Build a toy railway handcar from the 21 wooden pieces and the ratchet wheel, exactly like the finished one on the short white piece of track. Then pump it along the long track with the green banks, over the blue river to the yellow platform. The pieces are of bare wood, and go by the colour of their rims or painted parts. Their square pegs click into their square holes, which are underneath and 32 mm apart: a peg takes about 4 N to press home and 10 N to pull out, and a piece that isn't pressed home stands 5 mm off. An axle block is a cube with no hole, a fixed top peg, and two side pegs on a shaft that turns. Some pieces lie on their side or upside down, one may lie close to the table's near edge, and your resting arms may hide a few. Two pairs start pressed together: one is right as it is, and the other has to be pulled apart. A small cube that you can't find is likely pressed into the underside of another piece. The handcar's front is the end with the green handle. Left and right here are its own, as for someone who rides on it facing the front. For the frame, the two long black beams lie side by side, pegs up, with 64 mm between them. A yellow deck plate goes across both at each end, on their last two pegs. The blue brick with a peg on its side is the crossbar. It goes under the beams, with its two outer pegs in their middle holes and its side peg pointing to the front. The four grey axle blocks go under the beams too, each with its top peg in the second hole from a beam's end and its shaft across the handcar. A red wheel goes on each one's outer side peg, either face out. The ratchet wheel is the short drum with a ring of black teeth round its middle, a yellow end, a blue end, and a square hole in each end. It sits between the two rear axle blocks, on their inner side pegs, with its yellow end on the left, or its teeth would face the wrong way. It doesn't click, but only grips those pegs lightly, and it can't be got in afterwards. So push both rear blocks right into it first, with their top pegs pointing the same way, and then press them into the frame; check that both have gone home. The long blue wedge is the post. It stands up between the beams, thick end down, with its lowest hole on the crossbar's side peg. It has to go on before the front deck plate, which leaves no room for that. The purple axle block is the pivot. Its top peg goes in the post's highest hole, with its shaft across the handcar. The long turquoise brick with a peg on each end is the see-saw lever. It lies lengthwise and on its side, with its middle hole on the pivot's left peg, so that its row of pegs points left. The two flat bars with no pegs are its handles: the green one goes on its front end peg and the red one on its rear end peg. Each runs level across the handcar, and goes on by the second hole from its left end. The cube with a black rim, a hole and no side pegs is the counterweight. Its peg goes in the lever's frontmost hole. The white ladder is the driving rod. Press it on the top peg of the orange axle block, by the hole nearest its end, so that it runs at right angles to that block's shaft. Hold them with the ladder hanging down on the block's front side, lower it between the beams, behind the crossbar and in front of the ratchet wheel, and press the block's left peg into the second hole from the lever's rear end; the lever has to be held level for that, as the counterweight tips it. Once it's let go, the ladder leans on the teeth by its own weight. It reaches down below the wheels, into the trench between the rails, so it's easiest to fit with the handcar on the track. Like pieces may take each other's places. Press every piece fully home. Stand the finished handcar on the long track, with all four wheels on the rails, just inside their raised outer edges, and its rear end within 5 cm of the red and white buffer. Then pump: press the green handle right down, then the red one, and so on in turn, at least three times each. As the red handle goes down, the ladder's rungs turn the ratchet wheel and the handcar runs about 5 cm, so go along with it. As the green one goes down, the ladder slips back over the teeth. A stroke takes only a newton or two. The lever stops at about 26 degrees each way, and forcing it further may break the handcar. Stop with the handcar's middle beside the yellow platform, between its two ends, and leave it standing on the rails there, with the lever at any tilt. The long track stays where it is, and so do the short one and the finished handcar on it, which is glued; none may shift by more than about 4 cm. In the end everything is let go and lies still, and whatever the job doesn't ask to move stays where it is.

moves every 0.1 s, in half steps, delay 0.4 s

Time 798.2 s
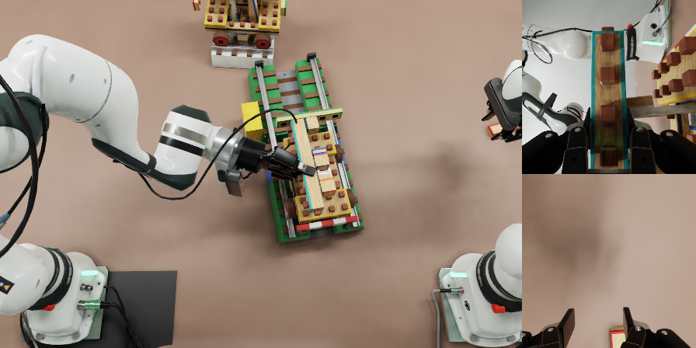C569 R656733373494600501477497597056e640591284 L532706330594498466502600499032e407610320

R572556536496492496500
R572558534496492496500
R570556534498492494500
R566556532498492496500
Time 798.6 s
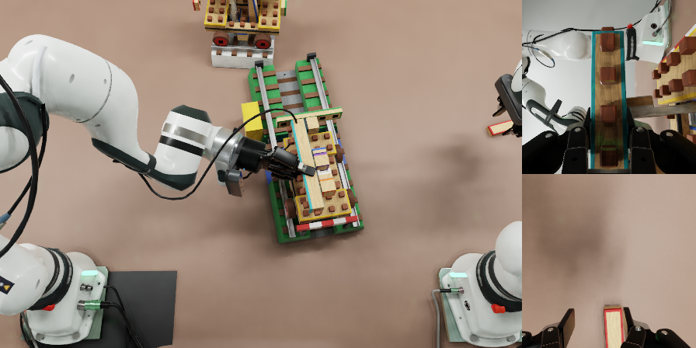C569 R666736378496600501477498597056e643593292 L532706330594498466502600499032e407610320

R550550524498492496500
R536556516496492496500
R524558510496494498500
R516560508496494498500
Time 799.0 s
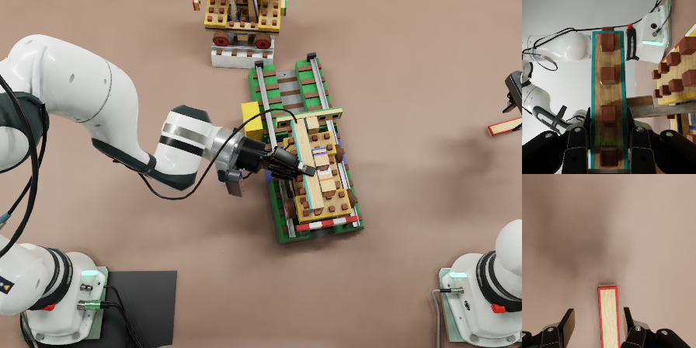C569 R675739382497600501476498597056e646594299 L532706330594498466502600499032e407610320

R514560506498494498500
R514558504498494498500
R516556504498494498500
R516554502498494498500
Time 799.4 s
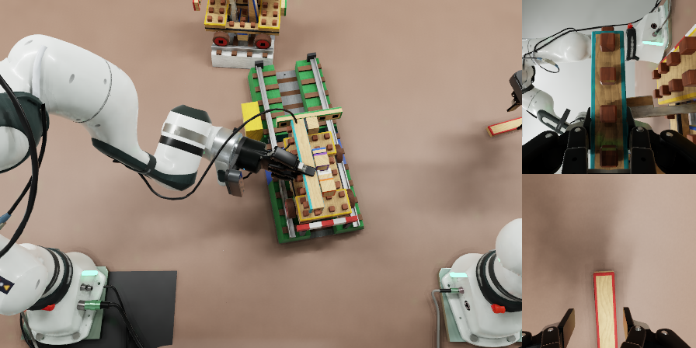C569 R680743385498600501475499597056e649596304 L532706330594498466502600499032e407610320

R516552502498494498500
R512546502498494498500
R510542500496494500500
R508538500496492500500
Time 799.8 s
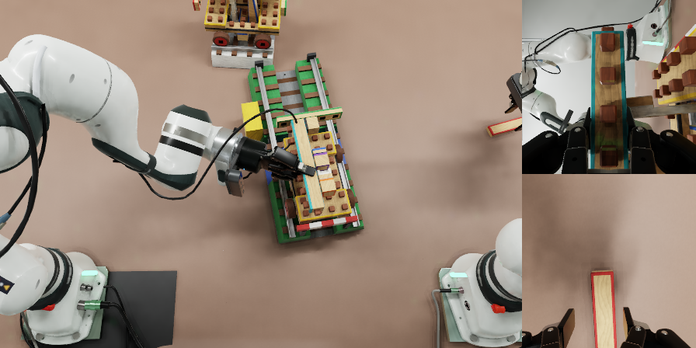C569 R681746385499600501476499597056e650598307 L532706330594498466502600499032e407610320

R508534500498494500500
R508534498498494500500
R506534498496494500500
R506532500
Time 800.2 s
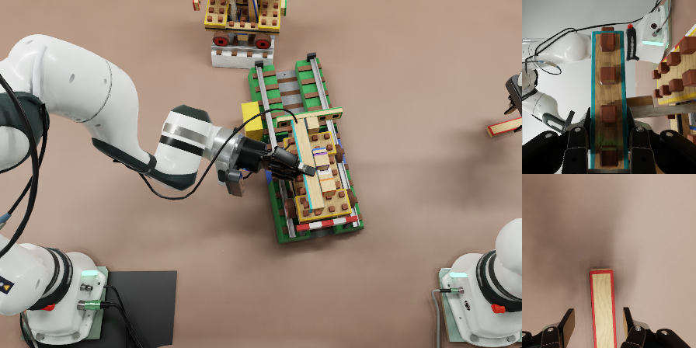C569 R681748386499600501476499597056e651599309 L532706330594498466502600500032e407610320

R504524502
R502514504
hold
R498494502
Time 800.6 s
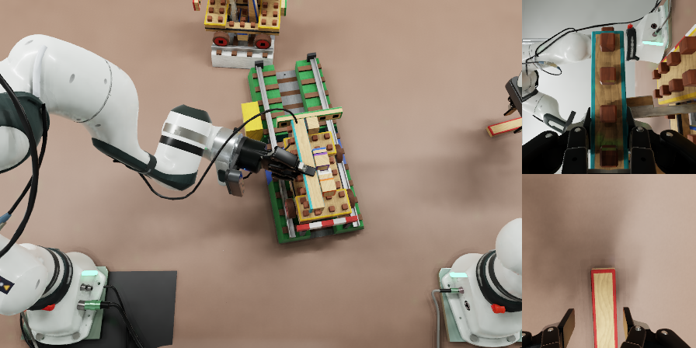C569 R682750385499600500474500597056e651599311 L532706330594498466502600500032e407610320

R496490500
R496490498
R498492496
R498492494
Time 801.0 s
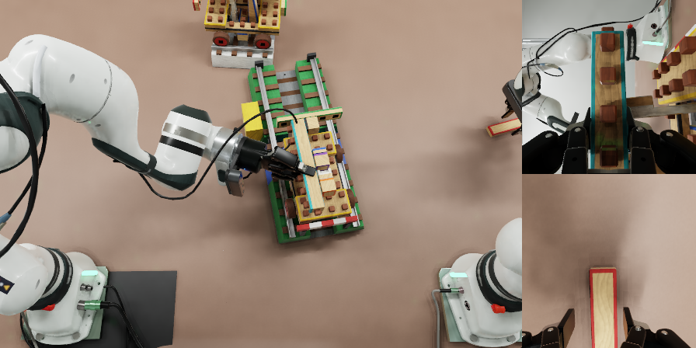C569 R683754386499600499473501596056e653601314 L532706330594498466502600500032e407610320

R498492494
R498492494
R496492494
R496492494
R496494494
R496496492
R496500490
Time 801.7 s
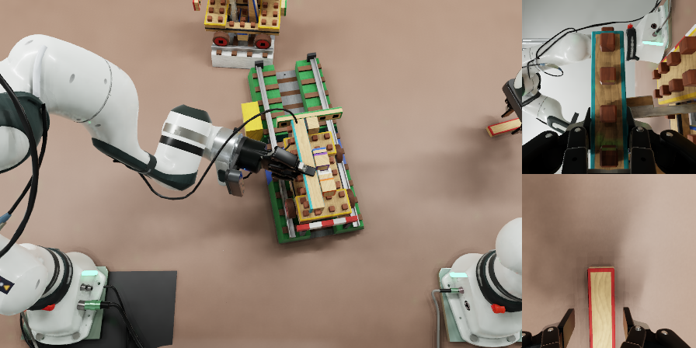C569 R683753386499600499472500596056e653601314 L532706330594498466502600500032e407610320

R496500492
R498500494
hold
hold
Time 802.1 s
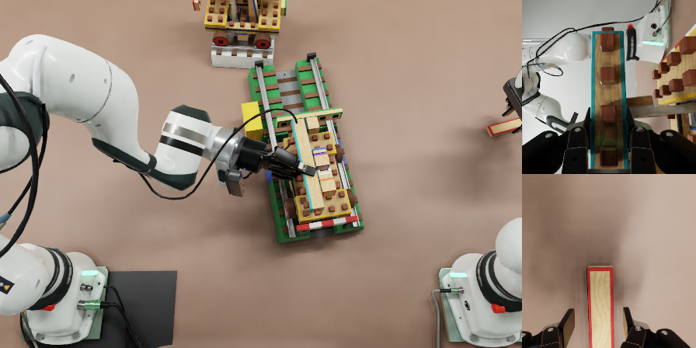C569 R683752387499600500472500596056e652601313 L532706330594498466502600500032e407610320

hold
hold
R500512504
R498520504502500498500
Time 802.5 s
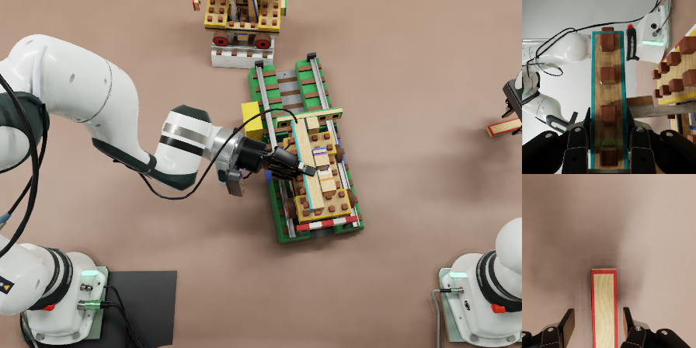C569 R682752385499600499472500596056e652600313 L532706330594498466502600500032e407610320

R498526506
R498526508
R500530510
R502534512
R504538512
R504540514
R504542514
R504538514
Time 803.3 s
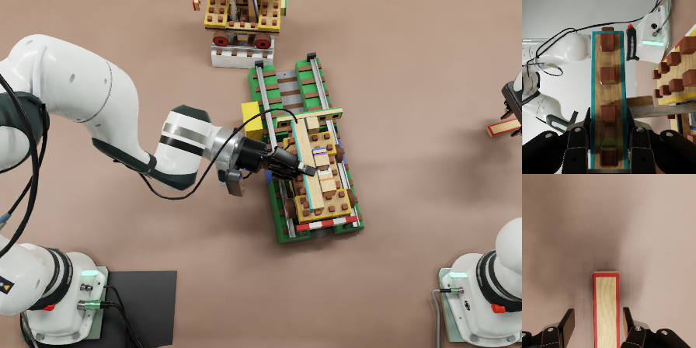C569 R682753385499600499472500596056e652601313 L532706330594498466502600499032e407610320

R504536514
R504530516
R504528516
R504526516
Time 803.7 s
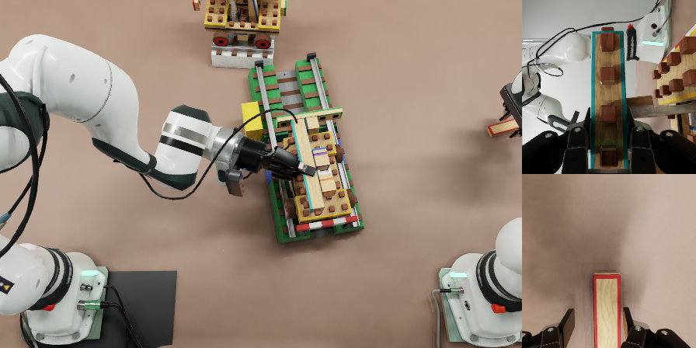C569 R682755384499600499472500596056e653601314 L532706330594498466502600499032e407610320

R504524516
R504524514
R502518512
R502510512
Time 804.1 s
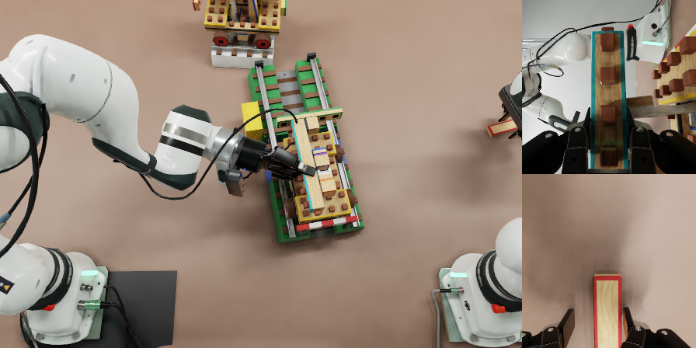C569 R682756384499600499472500596056e653602315 L532706330594498466502600499032e407610320

R502502510
R500496508
R500494502
R498494498
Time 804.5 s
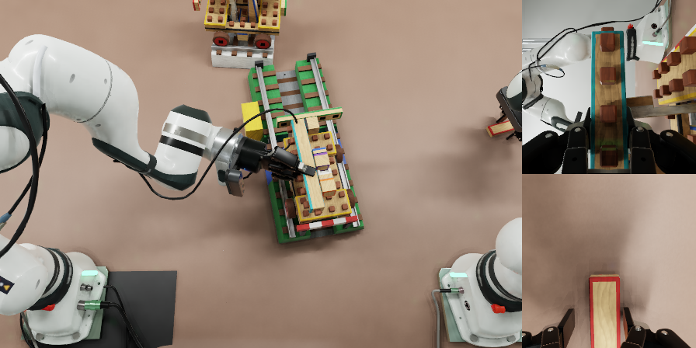C569 R682759385500600500472500596056e654603317 L532706330594498466502600499032e407610320

R496496496
R496496494
R496496494
R496496494
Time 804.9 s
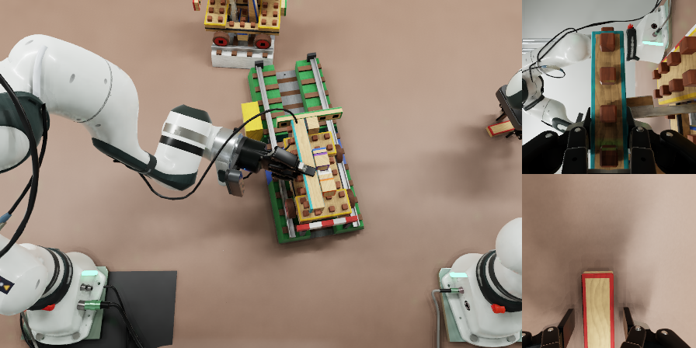C569 R682760387500600501472499596056e654604319 L532706330594498466502600499032e407610320

R496496494
R496496494
R498496496
R498496496500500500460
R500496496500500500460
R500496496500500500460
R500496496500500500464
R500498496500500500469
R500498496500500500469
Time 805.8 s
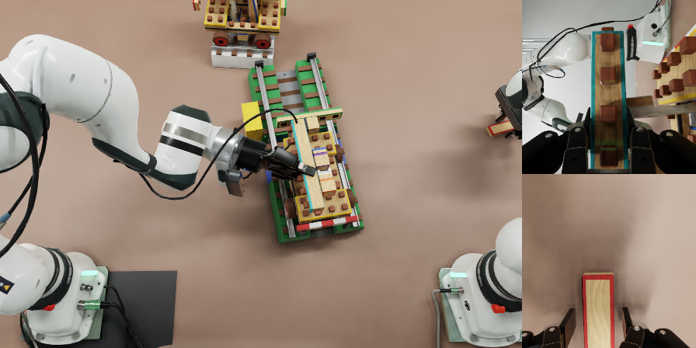C569 R682760387500600500472500596045e654604319 L532706330594498466502600499032e407610320

R500496498500500500469
hold
R500496500
hold
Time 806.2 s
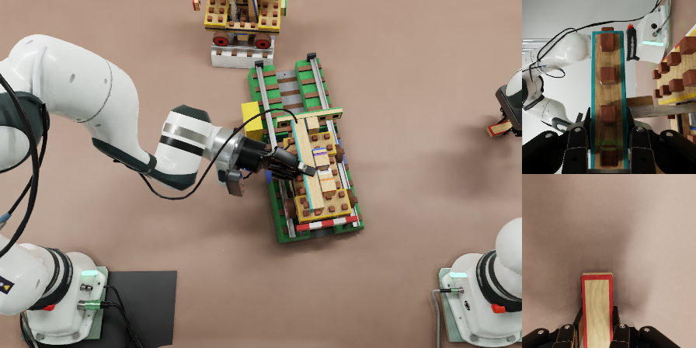C569 R682759386500600500472500596032e654604318 L532706330594498466502600499032e407610320

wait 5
R502468496
R502436490
R482402508502506500490
R460380528502512500490
R440396544504522500490
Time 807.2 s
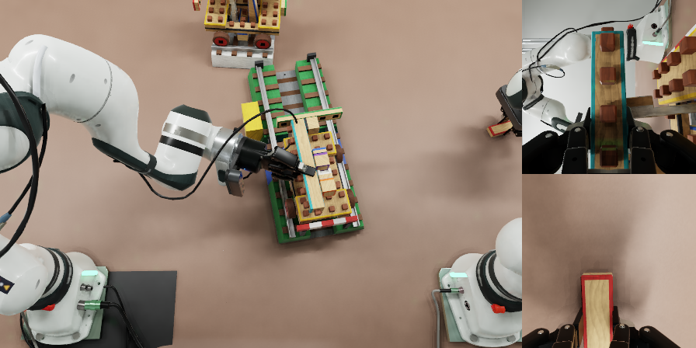C569 R682759386500600500472500596032e654603317 L532706330594498466502600499032e407610320

R428422554506528498490
R430450562506532498490
R454478546504522498490
R456488550504524498490
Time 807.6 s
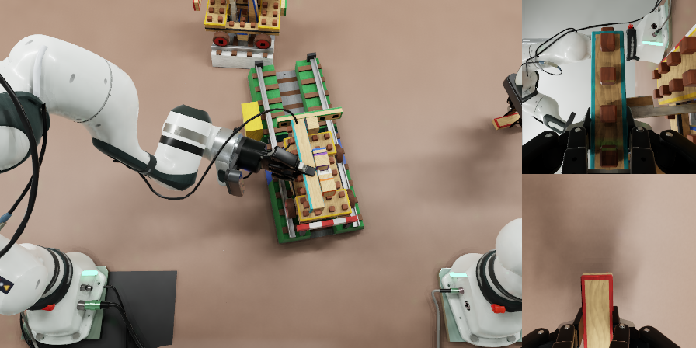C569 R679747388499600500476500597032e650599310 L532706330594498466502600499032e407610320

R456488558504528498490
R450484566504532498490
R438484574506532498490
R432484576506532496490
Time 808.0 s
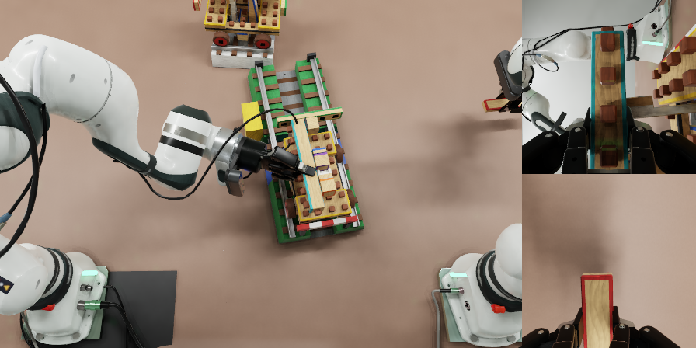C569 R668737394499600503491497600032e645596304 L532706330594498466502600499032e407610320

R432488576506534496490
R454496560504524496490
R454498560504522496490
R450500562504522494490
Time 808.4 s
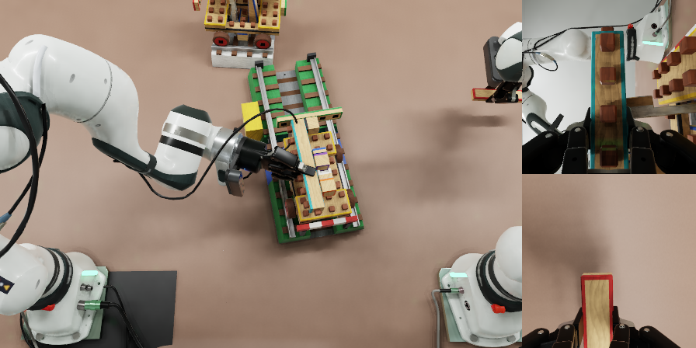C569 R659734401499600506508494599032e643596304 L532706330594498466502600499032e407610320

R438500570506526494490
R446504564504520496490
R440504564504518496490
R438504564504516494490
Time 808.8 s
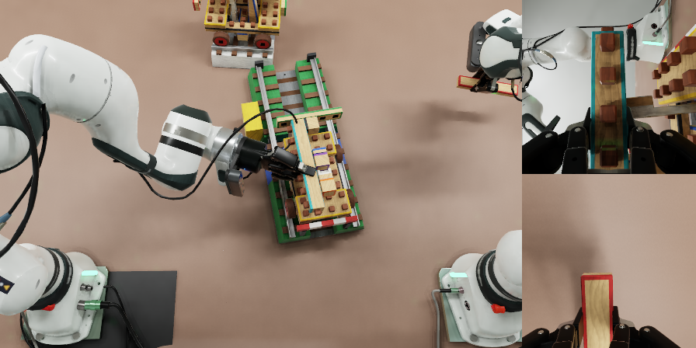C569 R649731407501600510522490597032e641596305 L532706330594498466502600499032e407610320

R430500568506518494490
R440504560504514494490
R434500556504512494490
R432498554506510494490
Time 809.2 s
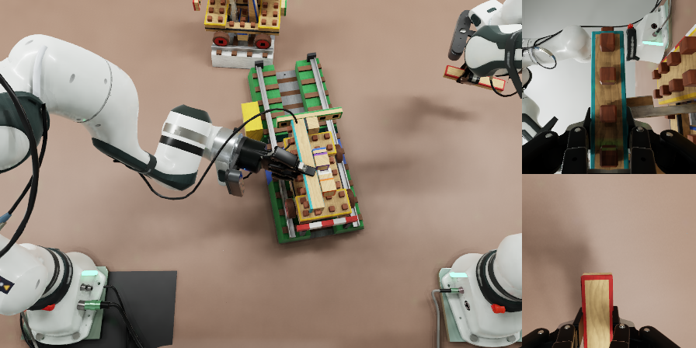C569 R639728412504599513533487593032e639596306 L532706330594498466502600499032e407610320

R424492554506510492490
R436498550506506494490
R432494544506506492490
R430490540508506492490
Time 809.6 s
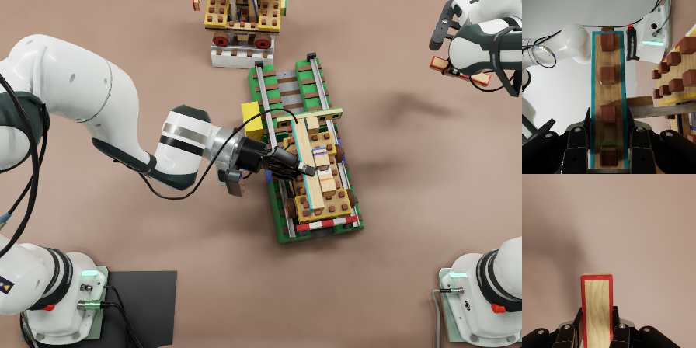C569 R629725416506599515541483590032e636597307 L532706330594498466502600499032e407610320

R422484538510508490490
R434488534508506492490
R432482528510506490490
R432476522512506490490
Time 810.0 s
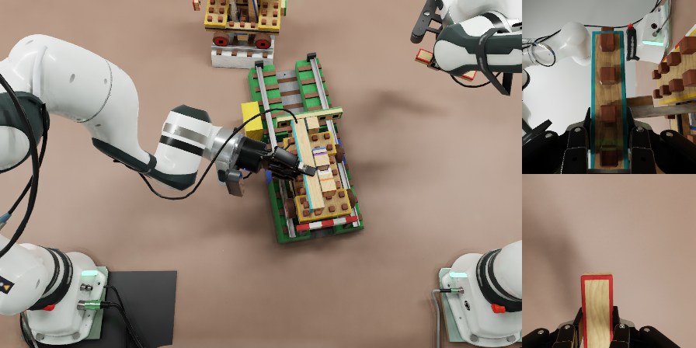C569 R618721419509598519544479587032e634597306 L532706330594498466502600499032e407610320

R424468516514508488490
R436472514512506490490
R420454500516506488490
R408438490520508484490
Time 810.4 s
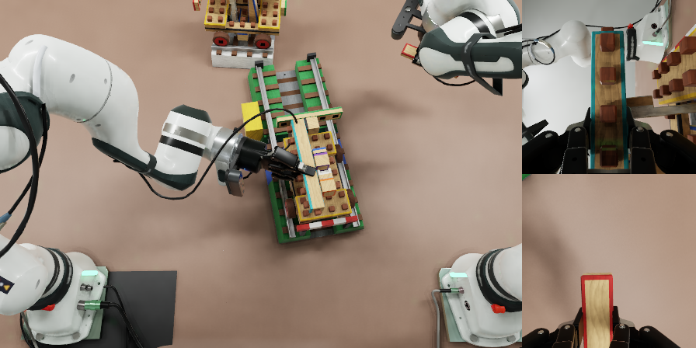C569 R608717420513597523547474584032e631597306 L532706330594498466502600499032e407610320

R392422474524510482490
R382412460528510480490
R384408450530508478490
R392408444530508478490
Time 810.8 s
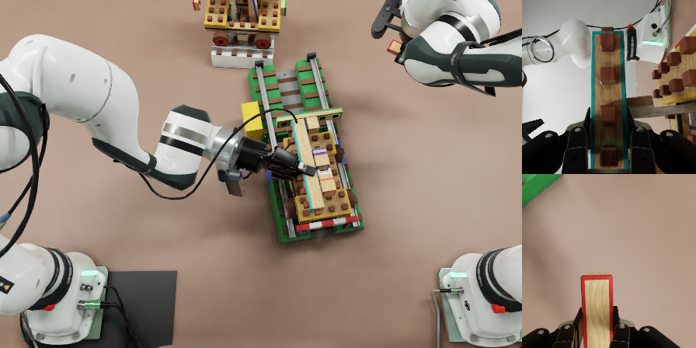C569 R597712419519594528549466580032e629596304 L532706330594498466502600499032e407610320

R402410436530506478490
R406410432530506478490
R414412426530504478490
R418412420530502478490
